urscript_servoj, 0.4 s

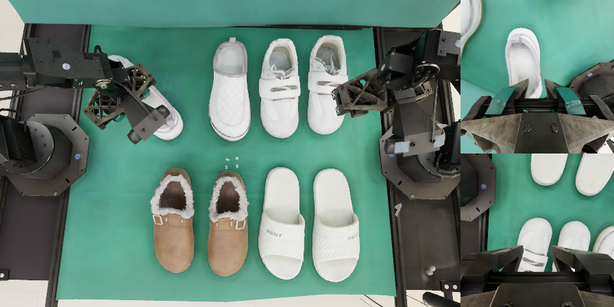R joints -15 -25 33 0 81 -116, 61 -243 206, 1 1 -100, -18 98 1, 37. L joints 21 -12 44 6 62 62, 103 241 102, 6 8 -99, -71 70 1, 37. Camera -149 10 767, 21 0 -98, 1 -100 0
servoj([-0.2636, -0.4279, 0.5757, -0.0029, 1.4142, -2.0263]) # right
rq_move(118) # right
servoj([0.3687, -0.2040, 0.7605, 0.1036, 1.0773, 1.0790]) # left
rq_move(117) # left

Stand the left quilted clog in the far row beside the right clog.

rq_move(116) # right
servoj([0.3800, -0.1256, 0.8232, 0.1164, 0.9475, 1.0667]) # left
rq_move(115) # left
